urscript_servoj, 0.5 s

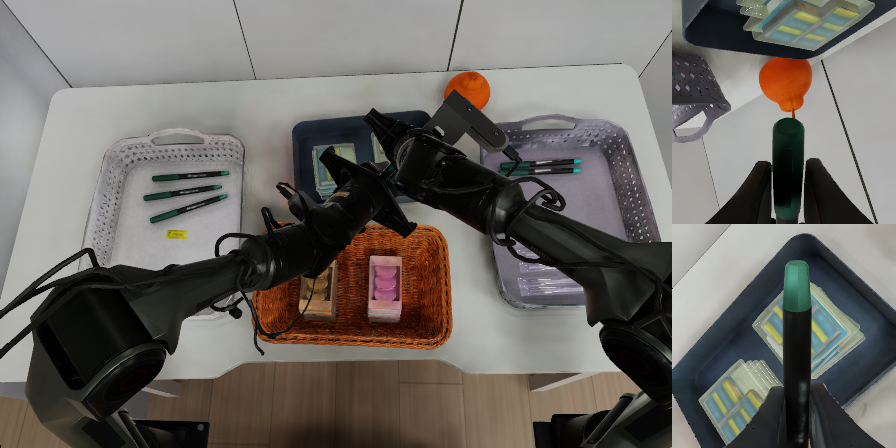R joints 43 103 -78 -38 46 106, 400 -83 208, 61 -3 -79, -56 -73 -40, 10. L joints -49 107 -64 -81 -18 -88, 375 -45 177, 70 -42 -57, 65 70 29, 14. Camera -2 1 864, 40 4 -92, -3 -100 -6
servoj([0.7534, 1.7900, -1.3533, -0.6677, 0.8083, 1.8580]) # right
rq_move(230) # right
servoj([-0.8528, 1.8724, -1.1215, -1.4060, -0.3112, -1.5385]) # left
rq_move(220) # left

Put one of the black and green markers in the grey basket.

servoj([0.7517, 1.7870, -1.3518, -0.6637, 0.8048, 1.8496]) # right
rq_move(251) # right
servoj([-0.8482, 1.8688, -1.1206, -1.4028, -0.3014, -1.5351]) # left
rq_move(172) # left
